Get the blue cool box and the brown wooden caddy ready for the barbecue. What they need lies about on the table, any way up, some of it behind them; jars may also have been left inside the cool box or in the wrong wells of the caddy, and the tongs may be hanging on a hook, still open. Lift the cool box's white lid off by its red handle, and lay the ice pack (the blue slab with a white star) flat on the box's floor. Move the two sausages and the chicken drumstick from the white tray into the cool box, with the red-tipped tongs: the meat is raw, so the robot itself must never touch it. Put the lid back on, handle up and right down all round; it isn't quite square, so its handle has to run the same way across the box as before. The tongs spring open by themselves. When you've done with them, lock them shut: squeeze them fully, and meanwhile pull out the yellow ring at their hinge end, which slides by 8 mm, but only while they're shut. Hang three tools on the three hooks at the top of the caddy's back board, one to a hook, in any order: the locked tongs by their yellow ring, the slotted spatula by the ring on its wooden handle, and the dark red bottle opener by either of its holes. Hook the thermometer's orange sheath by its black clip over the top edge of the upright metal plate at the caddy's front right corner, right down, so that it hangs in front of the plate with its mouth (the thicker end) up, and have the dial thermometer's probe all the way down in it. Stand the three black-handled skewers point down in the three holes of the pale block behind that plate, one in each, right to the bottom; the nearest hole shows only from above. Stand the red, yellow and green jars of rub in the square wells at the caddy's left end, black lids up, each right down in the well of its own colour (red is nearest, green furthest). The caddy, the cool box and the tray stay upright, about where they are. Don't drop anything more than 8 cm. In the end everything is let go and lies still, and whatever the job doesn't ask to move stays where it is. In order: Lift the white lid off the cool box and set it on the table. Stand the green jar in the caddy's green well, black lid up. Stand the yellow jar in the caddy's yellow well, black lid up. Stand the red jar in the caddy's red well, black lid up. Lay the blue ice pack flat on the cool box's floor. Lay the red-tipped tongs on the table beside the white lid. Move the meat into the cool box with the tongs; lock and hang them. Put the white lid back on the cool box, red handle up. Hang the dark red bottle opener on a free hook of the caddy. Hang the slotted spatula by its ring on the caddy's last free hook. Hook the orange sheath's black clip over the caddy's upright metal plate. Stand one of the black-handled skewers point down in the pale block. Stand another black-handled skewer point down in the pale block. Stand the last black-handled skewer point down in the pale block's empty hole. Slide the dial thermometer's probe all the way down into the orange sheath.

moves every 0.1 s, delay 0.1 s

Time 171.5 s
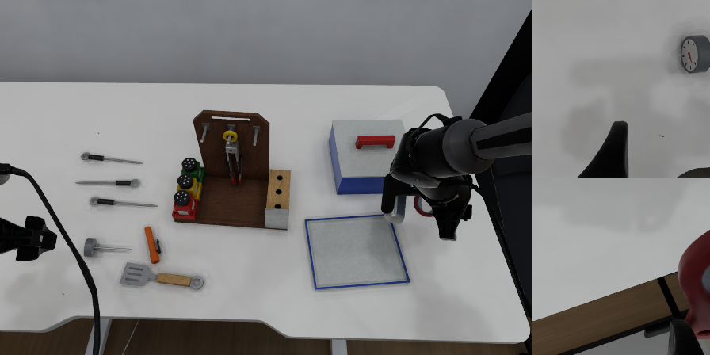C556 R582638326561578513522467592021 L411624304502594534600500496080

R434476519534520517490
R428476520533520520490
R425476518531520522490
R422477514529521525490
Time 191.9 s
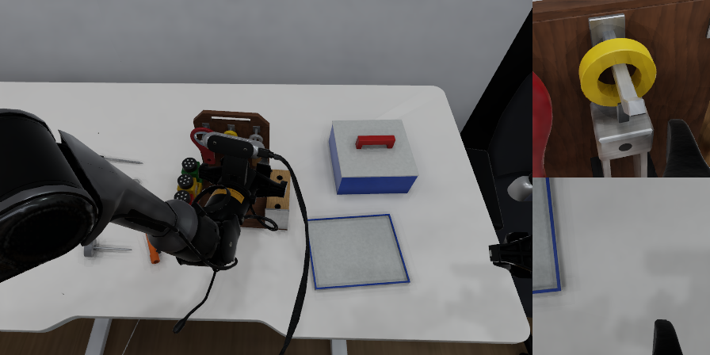C556 R586624297501594534600500496035 L495632348525538589596501473031

L499497489
L497493478500501500500
L485491466496497500500
L472489460493492500500
L455501459487484501500
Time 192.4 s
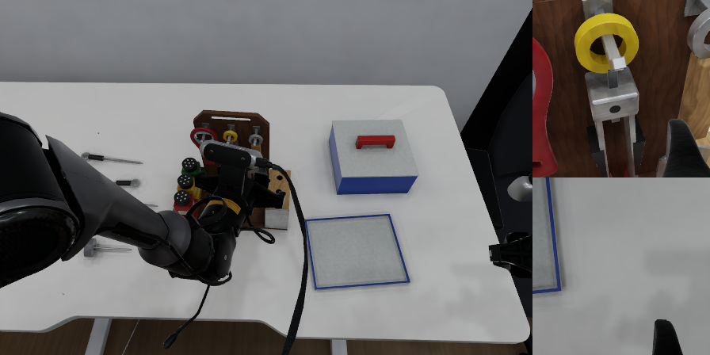C556 R586624297501594534600500496035 L493630341524540588596501473031

L444516459482479502500
L440527457479476502500
L440530454477476502500
L443530450477476500509
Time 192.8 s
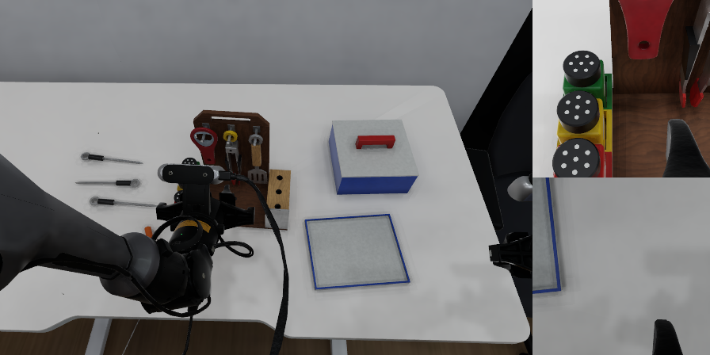C556 R586624297501594534600500496035 L476633329503556583600499496031

L445529447478476499509
L451528451480477499505
L455526456482478498500
L466524472488483498500
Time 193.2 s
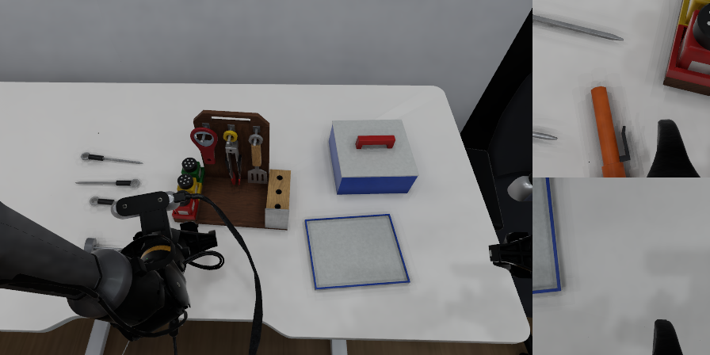C556 R586624297501594534600500496035 L459642315483573566597501524040

L474523486492487499500
L484516494496492499500
L490511496497496500500
L494506496
